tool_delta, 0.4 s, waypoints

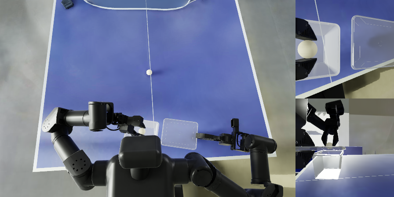R 267 1105 141, -99 6 15, 6 100 -1, 9. L -48 1107 168, 49 87 -8, -15 -1 -99, 39. Camera 1277, -1 95 31, 100 1 0

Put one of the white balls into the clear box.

R500500500500500500491 L478501578500500500496
